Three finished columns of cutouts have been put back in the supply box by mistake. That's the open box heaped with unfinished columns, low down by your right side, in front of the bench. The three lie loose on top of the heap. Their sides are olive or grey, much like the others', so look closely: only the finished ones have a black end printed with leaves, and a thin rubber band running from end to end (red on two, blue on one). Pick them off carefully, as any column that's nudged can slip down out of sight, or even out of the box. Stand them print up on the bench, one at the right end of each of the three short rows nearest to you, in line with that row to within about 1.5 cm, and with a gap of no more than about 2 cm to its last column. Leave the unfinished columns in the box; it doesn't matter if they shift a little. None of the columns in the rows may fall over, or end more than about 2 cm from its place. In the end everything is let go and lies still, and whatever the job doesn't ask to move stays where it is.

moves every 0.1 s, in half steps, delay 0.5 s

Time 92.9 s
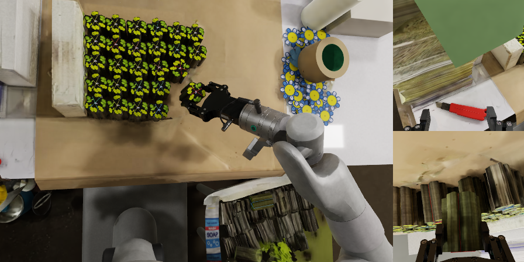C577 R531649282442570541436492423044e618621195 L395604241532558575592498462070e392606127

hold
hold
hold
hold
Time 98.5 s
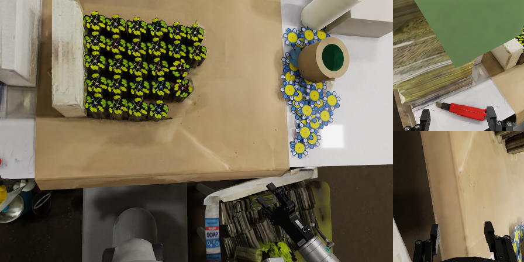C577 R583669218460559570504425566056e571608108 L395604241532558575592498462070e392606127

R512538488491504488500e507488497
R507516497497500493500e521476492
R499506495
hold
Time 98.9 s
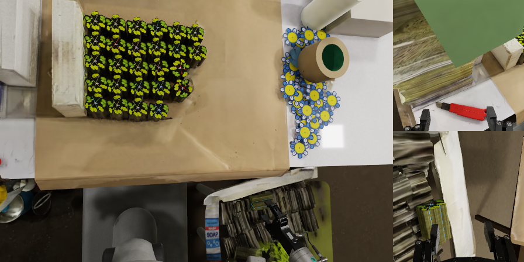C577 R593690206483579559489439579056e558614108 L395604241532558575592498462070e392606127

hold
hold
R500512504499500495507
R500526512498500492507
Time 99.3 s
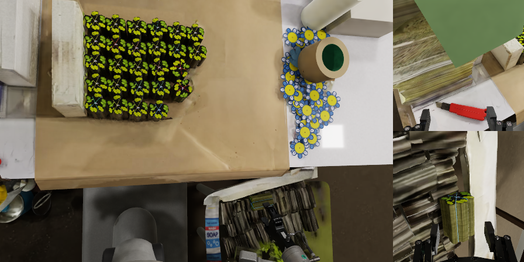C577 R596697203491584554485445582056e556615108 L395604241532558575592498462070e392606127

R491528523505510484505e478502501
R487530525510520476500e456492499
R478528517507516481500
R484524516504510489500
R491518518505508491500e513498498
R492516514502508492500e529490494
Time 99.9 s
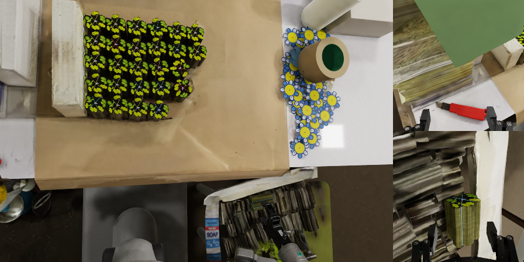C577 R597702205500584554483447583062e554616109 L395604241532558575592498462070e392606127

R500500500500500500500
R500500500500500500500
R497498498
R502498497
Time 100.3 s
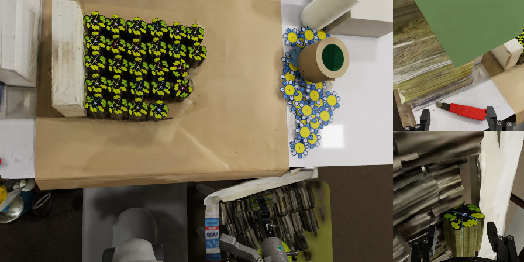C577 R595707208516581557485445582062e548616109 L395604241532558575592498462070e392606127

hold
hold
R503498502500500500490
R505496503500500500490
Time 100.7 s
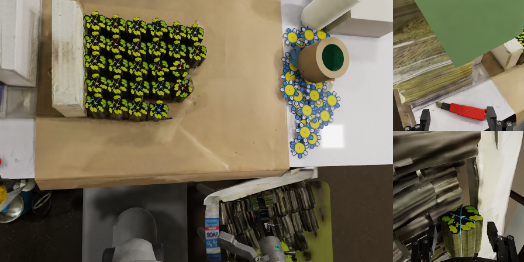C577 R594706207514581556485445582062e548616109 L395604241532558575592498462070e392606127

R504500505500500500493e543484491
R503502507e556478489
R497506501
R498506499
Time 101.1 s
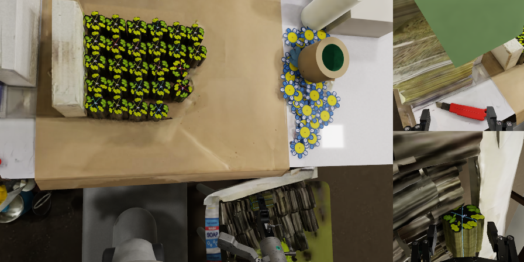C577 R595706207514581556485445582060e550616109 L395604241532558575592498462070e392606127

R500504500e525488497
Re525488497
R499502497
hold
